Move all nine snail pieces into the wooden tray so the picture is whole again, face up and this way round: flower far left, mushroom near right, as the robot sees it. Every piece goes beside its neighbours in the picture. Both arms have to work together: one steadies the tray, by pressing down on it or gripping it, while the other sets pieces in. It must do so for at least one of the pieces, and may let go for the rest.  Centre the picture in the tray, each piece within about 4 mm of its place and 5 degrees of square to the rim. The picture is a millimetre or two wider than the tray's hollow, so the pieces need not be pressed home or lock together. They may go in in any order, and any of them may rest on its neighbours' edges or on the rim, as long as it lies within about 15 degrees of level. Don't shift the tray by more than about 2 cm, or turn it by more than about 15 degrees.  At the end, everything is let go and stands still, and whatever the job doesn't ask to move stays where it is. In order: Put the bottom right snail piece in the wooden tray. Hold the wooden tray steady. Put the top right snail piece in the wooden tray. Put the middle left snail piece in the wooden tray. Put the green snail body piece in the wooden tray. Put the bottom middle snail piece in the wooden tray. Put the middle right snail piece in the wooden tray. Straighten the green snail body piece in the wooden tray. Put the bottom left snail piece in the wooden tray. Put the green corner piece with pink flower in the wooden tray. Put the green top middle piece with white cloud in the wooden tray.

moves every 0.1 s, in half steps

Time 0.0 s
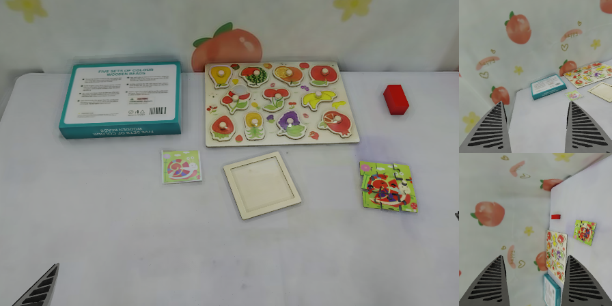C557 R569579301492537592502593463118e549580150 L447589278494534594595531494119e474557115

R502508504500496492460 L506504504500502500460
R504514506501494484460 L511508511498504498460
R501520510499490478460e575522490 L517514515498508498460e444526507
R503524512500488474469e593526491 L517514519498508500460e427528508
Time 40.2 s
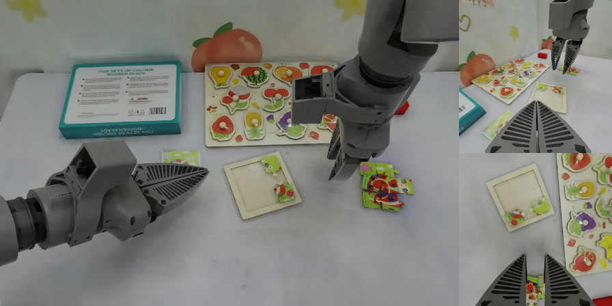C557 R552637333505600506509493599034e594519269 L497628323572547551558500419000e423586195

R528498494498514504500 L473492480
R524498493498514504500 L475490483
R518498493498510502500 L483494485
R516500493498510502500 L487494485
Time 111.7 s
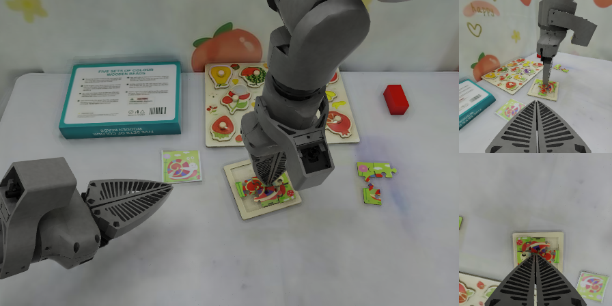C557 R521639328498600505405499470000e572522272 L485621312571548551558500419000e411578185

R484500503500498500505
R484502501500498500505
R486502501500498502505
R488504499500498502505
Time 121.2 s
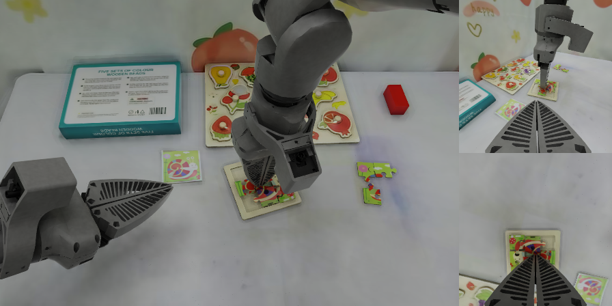C557 R518642329497600505405499469000e568526271 L485621312571548551558500419000e411578185

R498508496500500500505
R498508496500500500505
R498508496500500500505
R498508496498500500505
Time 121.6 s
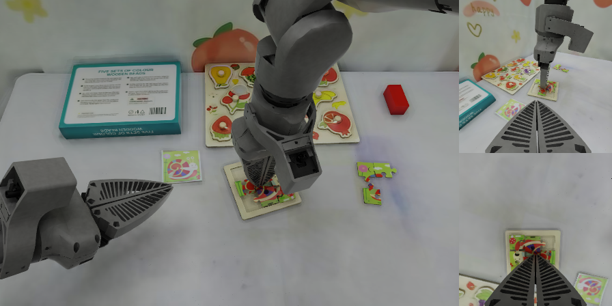C557 R518642329497600506405499469000e569525271 L485621312571548551558500419000e411578185

R498508496498500500505
R498508496500500500505
R498508496500500500505
R498508496500500500505
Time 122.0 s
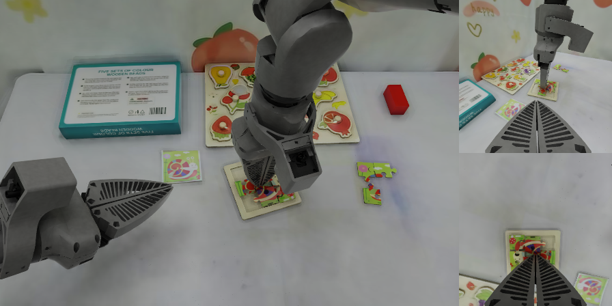C557 R518642329497600505405499469000e569525271 L485621312571548551558500419000e411578185

R498508496500500500505
R498508496500500500505
R498508496500500500505
R498508496498500500505
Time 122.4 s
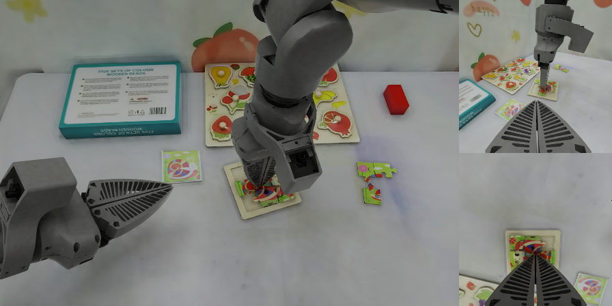C557 R518642329497600506405499469000e569525271 L485621312571548551558500419000e411578185

R498508496498500500505
R498508496500500500505
R498508496500500500505
R498508496500500500505
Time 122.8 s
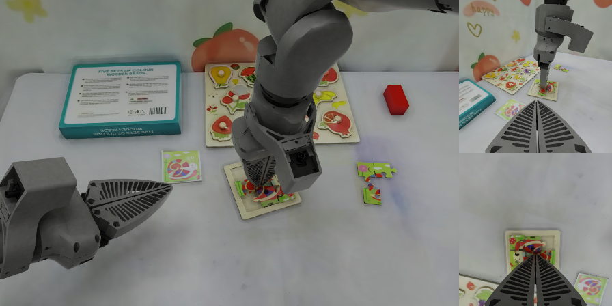C557 R518642329497600506405499469000e569525271 L485621312571548551558500419000e411578185

R498508496500500500505
R498508496500500500505
R498508496498500500505
R498508496498500500505
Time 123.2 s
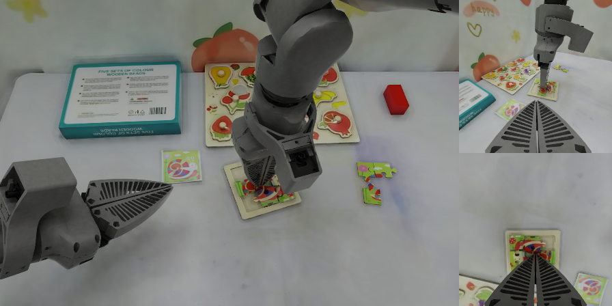C557 R518642329497600505405499469000e569525271 L485621312571548551558500419000e411578185

R498508496500500500505
R498508496500498500505
R498508496500498500505
R498508496500500500505
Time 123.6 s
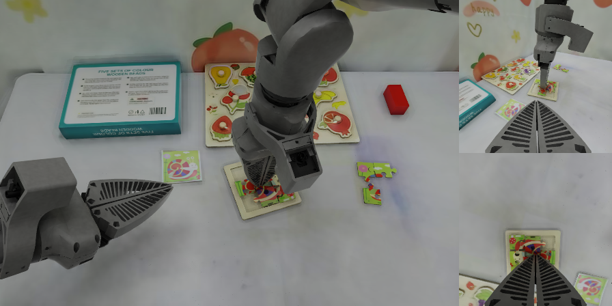C557 R518642329497600505405499468000e569525271 L485621312571548551558500419000e411578185

R498508496500500500505
R500504498500500500505
R500500498498500500505
R500496498498500500505
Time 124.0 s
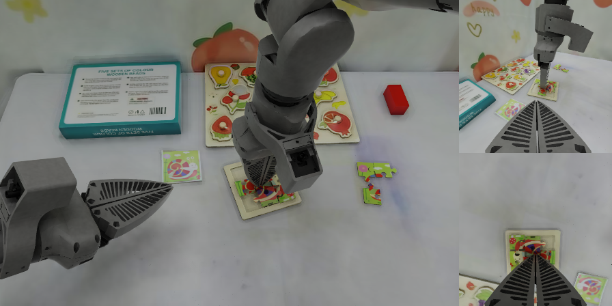C557 R518642329497600505405499468000e569525271 L485621312571548551558500419000e411578185

R500494498500500498505
R500482500500500498505
R498472500500500500505
R500478502500500500505
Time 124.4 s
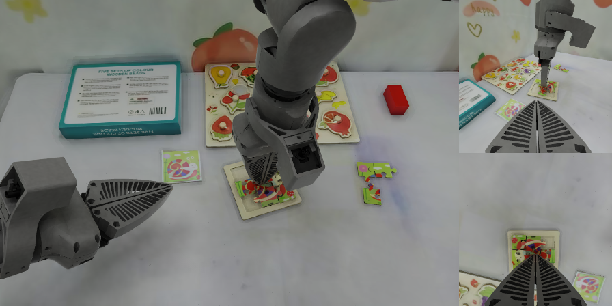C557 R519639328498600505405500468000e569524271 L485621312571548551558500419000e411578185

R498482502500500500540
R496482500500500500540
R494484502502500502529
R494492500500500502510
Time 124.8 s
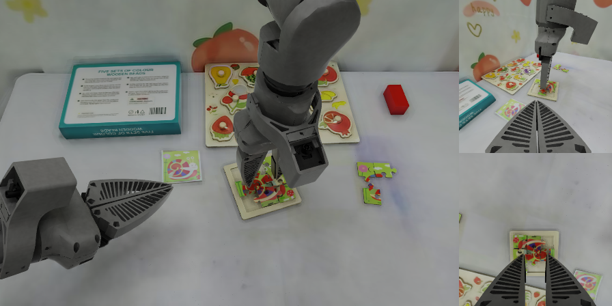C557 R519637328498600505405500468040e570522271 L485621312571548551558500419000e411578185

R496494504500500502505
R494496502
R494498500
R496498502
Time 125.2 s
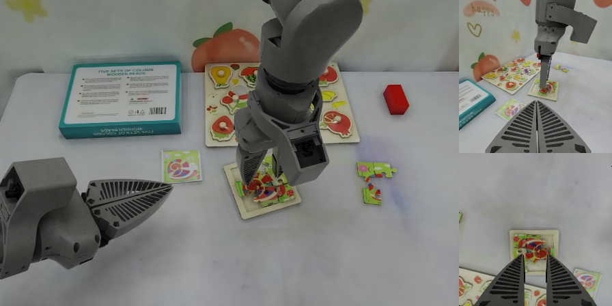C557 R519637328497600505405499468042e570522271 L485621312571548551558500419000e411578185

R496498502
hold
hold
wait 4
R510500499500504500500
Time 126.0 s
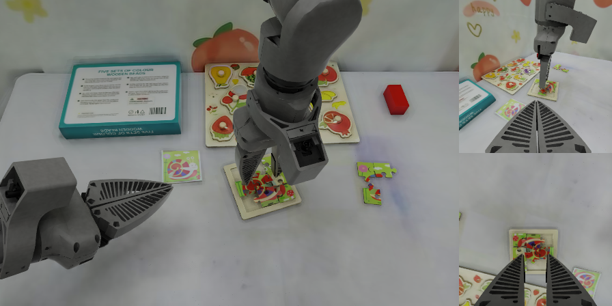C557 R519637328497600505405499468042e570522271 L485621312571548551558500419000e411578185

R520500497500506500500
R530498500500508500492
R534498500500510498492
R536498500500510498494
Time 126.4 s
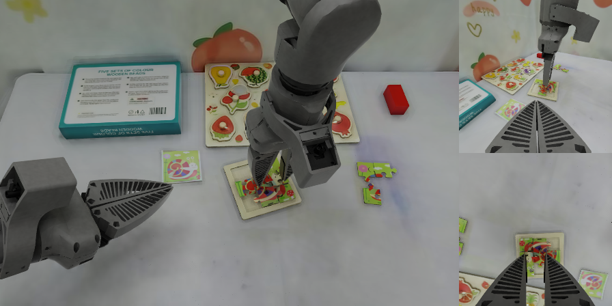C557 R524637327498600504404499473034e575520272 L485621312571548551558500419000e411578185

R534498500500508500500
R534498500500508500500
R524498501500506500500
R524498501500506498500
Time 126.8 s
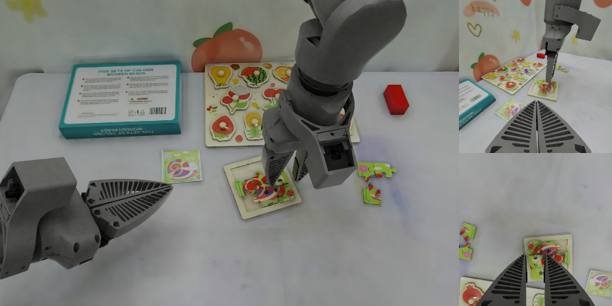C557 R528636327497600504403498476034e579518272 L485621312571548551558500419000e411578185

R528498500500508498500
R534500498498510500500
R536500498498510500500
R534500498500508500500
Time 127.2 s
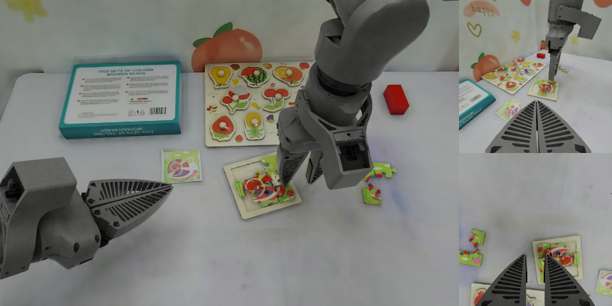C557 R534636327498600503402498481034e583517271 L485621312571548551558500419000e411578185

R532498498500508500500
R534498500500510498500
R528498500500508498500
R526500500500506500500
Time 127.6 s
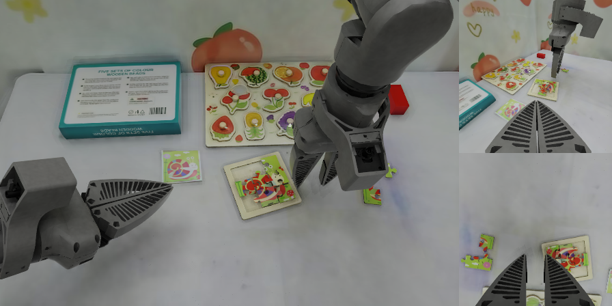C557 R540636326498600503401499487034e588515270 L485621312571548551558500419000e411578185

R530500498498508500500
R534500498498510500500
R534500496500508498500
R534500498500508498500
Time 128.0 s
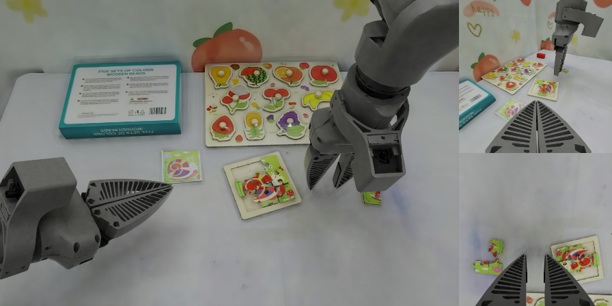C557 R545637326499600502400499491034e592514270 L485621312571548551558500419000e411578185

R532500498500510500500
R534500498498510500500
R528500498498506500500
R528500498500506498500
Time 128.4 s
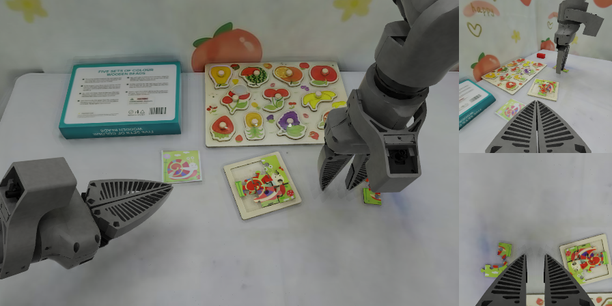C557 R550637325498600501400499496034e596513269 L485621312571548551558500419000e411578185

R532502498500508498500
R532502498500510498500
R530502498498508500500
R528502498498508500500
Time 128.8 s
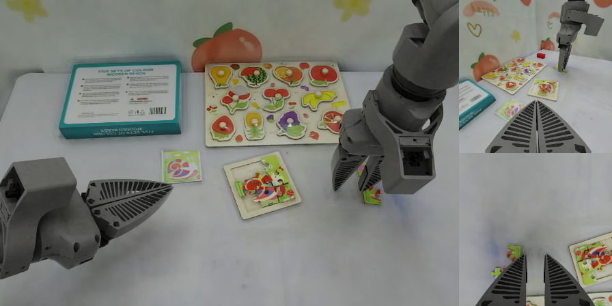C557 R556637325499600501400499501034e599513268 L485621312571548551558500419000e411578185

R526502498498508500500
R524504495500506500500
R524502497500506498500
R520502499
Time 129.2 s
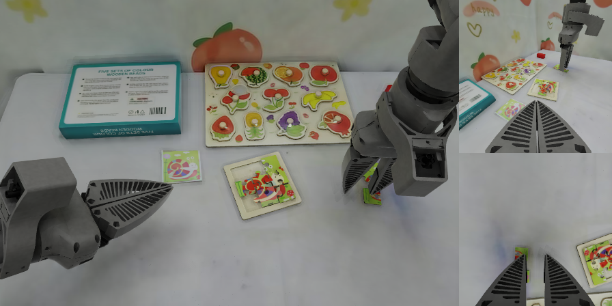C557 R560638324499600500400499504034e601513267 L485621312571548551558500419000e411578185

R518500499500504500500
R514500499
R512502499500504500500
R512504501
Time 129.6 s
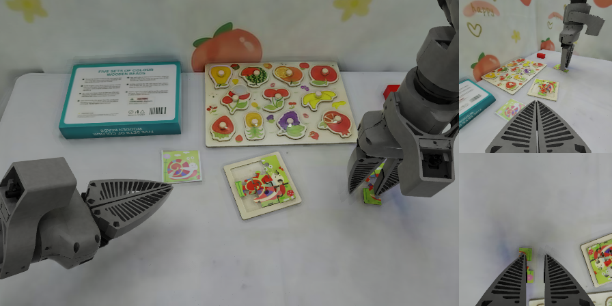C557 R562638324499600500400499506034e602512266 L485621312571548551558500419000e411578185

R514504499500504498500
R514504499
R512506499500504500500
R512504497
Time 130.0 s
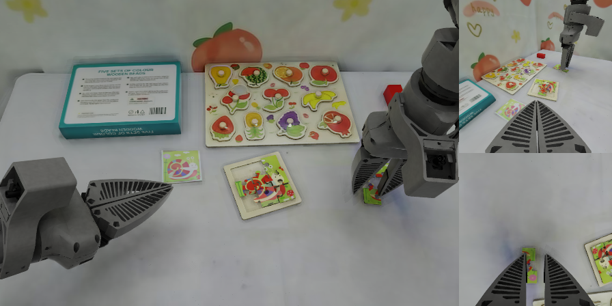C557 R564638324499600500400499508034e603513266 L485621312571548551558500419000e411578185

R512506497498504500500
R514506499
R514506497500504498500
R512506495
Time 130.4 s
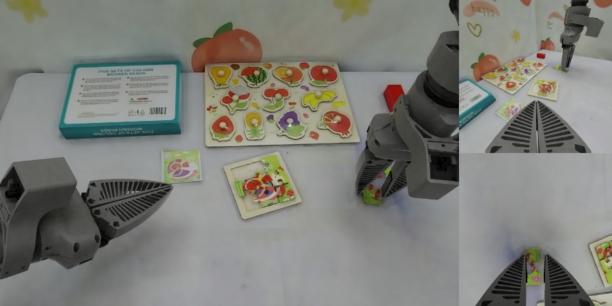C557 R565639324499600500400499509034e604513265 L485621312571548551558500419000e411578185

R512504497500504500500
R512502499
R510502501
R506500500
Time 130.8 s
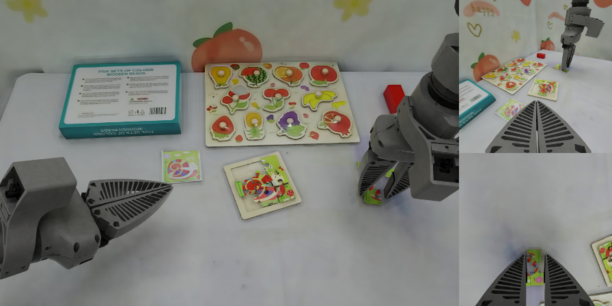C557 R566640324499600500401499511034e605513265 L485621312571548551558500419000e411578185

R506500498
R504502498
R504502498
R504502498
R504502498
R504502498
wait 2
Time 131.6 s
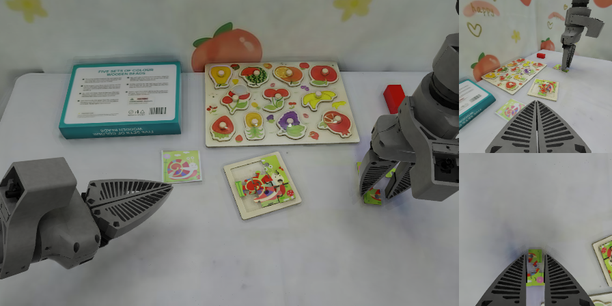C557 R567640324499600500401499511034e605513265 L485621312571548551558500419000e411578185

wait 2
R500506500
R500512500
R502516502
R502514504
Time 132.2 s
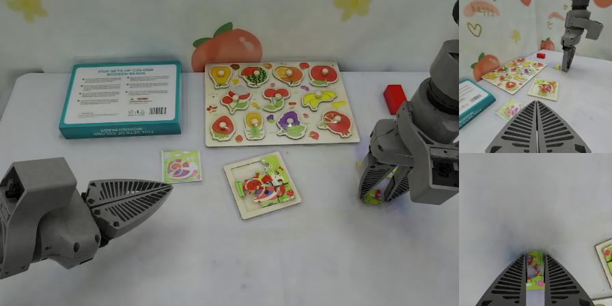C557 R567642323499600500401499511034e605514265 L485621312571548551558500419000e411578185

R500510504
R500508504
R500506504
R500504504
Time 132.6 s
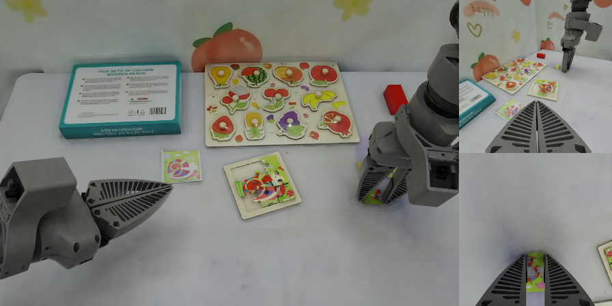C557 R567643323499600500401499511034e604515265 L485621312571548551558500419000e411578185

R500504504
R500504504
R500504504500500500490
R500504504500500500490
R498504504500502500493
R498500502
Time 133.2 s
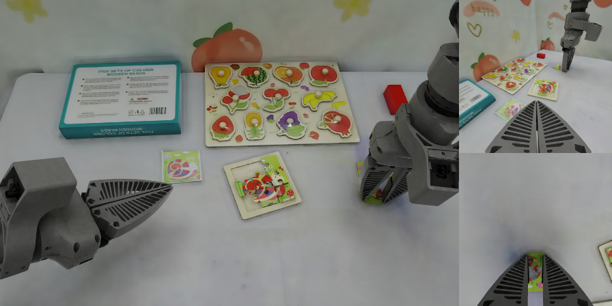C557 R568643323500600499401500511026e604515265 L485621312571548551558500419000e411578185

hold
R498494500
R498490500
R498488500
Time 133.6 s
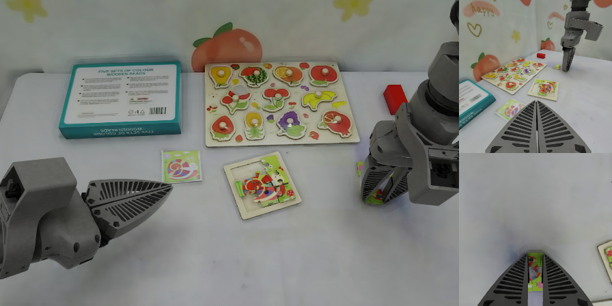C557 R568642323500600499401500511026e604515265 L485621312571548551558500419000e411578185

R498484502
R498480502
R500474500
R500468498
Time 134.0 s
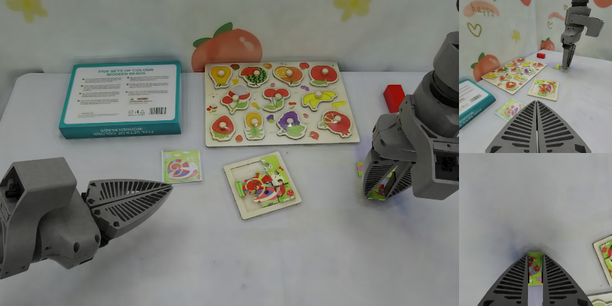C557 R568639324500600500401500511026e605513265 L485621312571548551558500419000e411578185

R498474498
R498486498
R498496496
R500498496
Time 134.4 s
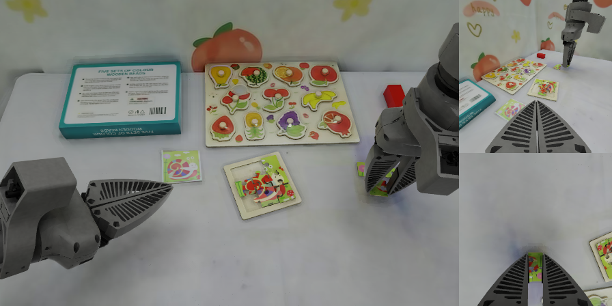C557 R567636324500600500401500511026e605511265 L485621312571548551558500419000e411578185

R500498496
R500498496
R498498496
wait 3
R490498501500496498500e492500504
R459498510502486494500e465506516
R413500517505474488500e428518530
R371504512505464486500e394530536
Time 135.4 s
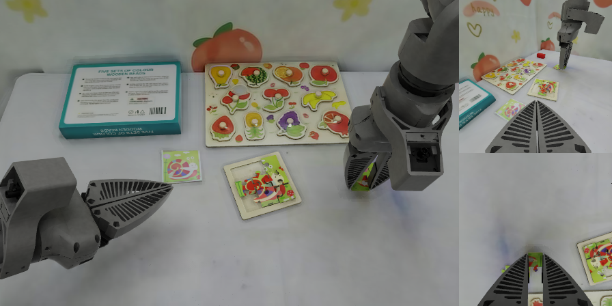C557 R560636325504600501400504503026e599512267 L485621312571548551558500419000e411578185

R338510497503460486500e372542533
R323512478503458488500e365548520
R328516462501462490500e373548507
R358514456500470494500e396540498
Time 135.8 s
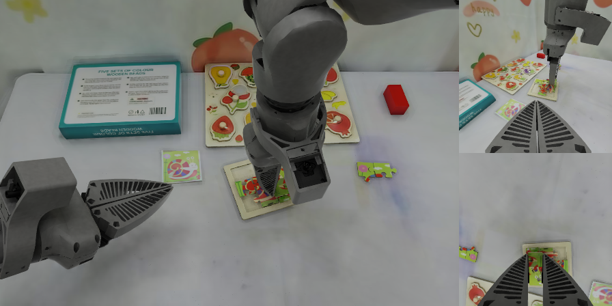C557 R524637322511599506404512475026e574520272 L485621312571548551558500419000e411578185

R404510462500480498500e434526494
R459506482500492500500e472512496
R490502497
hold
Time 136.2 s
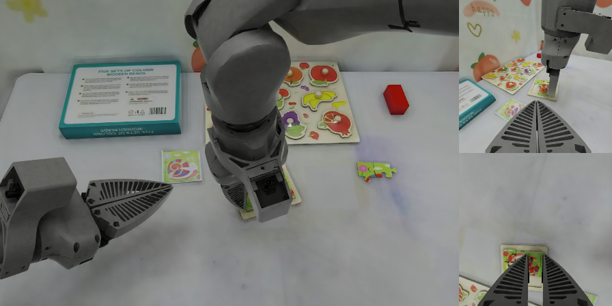C557 R515638318511599506406513469026e567523271 L485621312571548551558500419000e411578185

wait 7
R500504500
R500508500
R500510500500498498500
R500508502
R502508498
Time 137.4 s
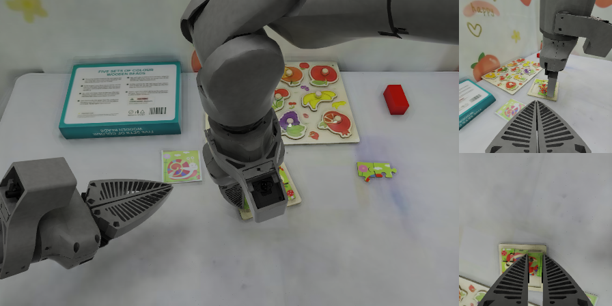C557 R515639319512599507406513469026e566525271 L485621312571548551558500419000e411578185

R504508498
R502508496
R504506498
R504504498
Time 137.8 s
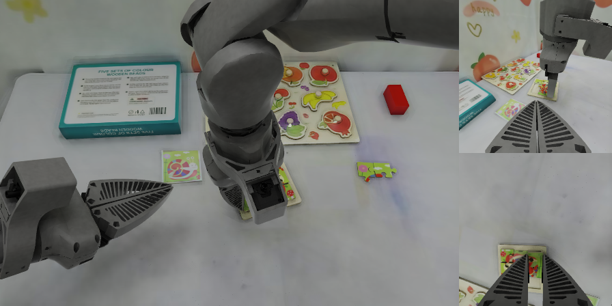C557 R515640319512599507406513469026e565525271 L485621312571548551558500419000e411578185

R504504498
R504504498
R504502498
R504502498
R504502498
hold
R504502498
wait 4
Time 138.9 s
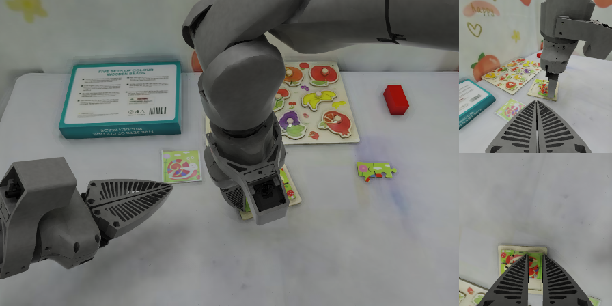C557 R515641318512599507406513469026e566525271 L485621312571548551558500419000e411578185

R500500500500500500509
R500500500500500500509
R500500500500500500507
hold
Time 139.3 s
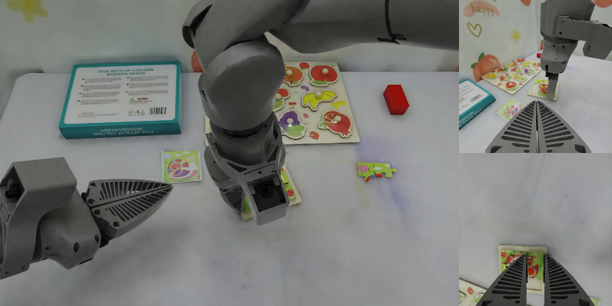C557 R515641318512599507406513469033e566525271 L485621312571548551558500419000e411578185

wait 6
R500498500
R500496500
R500490500
R498486500
R502486500500504502500
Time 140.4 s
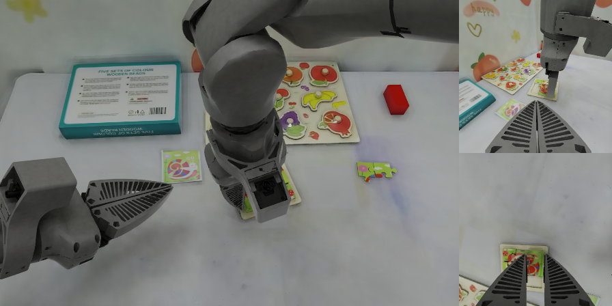C557 R515639318512599507406513469033e566524271 L485621312571548551558500419000e411578185

R506486500500508502500
R514486507502518502512
R519488509502524504512
R525492512502530504508
